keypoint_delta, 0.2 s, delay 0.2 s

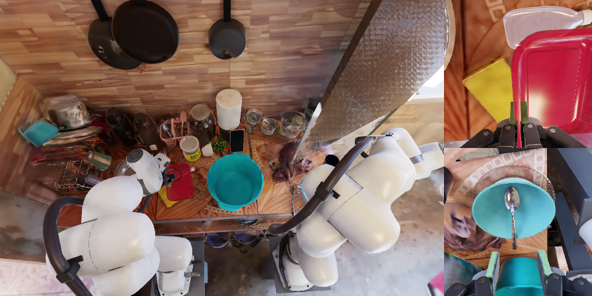R 559 978 374, -42 91 6, -11 1 -99, 50. L -303 1105 416, 14 99 3, 97 -14 18, 8. Camera 1210, -2 87 49, 100 2 0

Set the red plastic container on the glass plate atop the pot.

R500500500501500504499500496 L424473512492501509508499505
